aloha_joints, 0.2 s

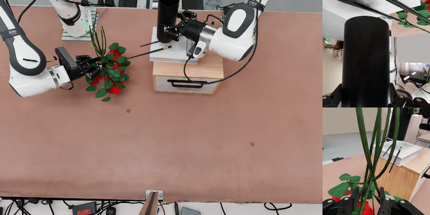R joints -41 23 51 -120 41 94 -140, 394 -259 262, -58 73 -35, 76 64 9, 41. L joints 0 0 -31 -127 -79 93 -52, 275 41 404, -57 -80 -18, 81 -58 1, 79. Camera 880 23 1045, -32 0 -95, -1 100 1
[-0.002, 0.006, -0.541, -2.224, -1.384, 1.625, -0.903, 0.89, -0.712, 0.403, 0.885, -2.087, 0.711, 1.646, -2.444, 0.46]

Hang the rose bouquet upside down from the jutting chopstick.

[0.002, 0.024, -0.544, -2.213, -1.380, 1.622, -0.914, 0.44, -0.731, 0.383, 0.898, -2.101, 0.765, 1.668, -2.475, 0.03]
